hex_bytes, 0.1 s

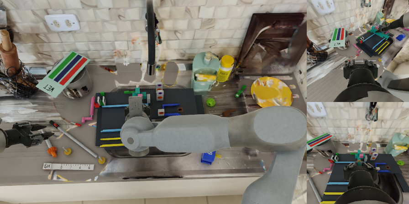R -61 830 448, -5 70 71, 100 1 5, 16. L -377 794 320, 38 79 48, 79 -1 -62, 42. Camera 952, 0 88 48, 100 0 0

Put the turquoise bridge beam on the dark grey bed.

7ED80180D800800800FFF800800800800800800926
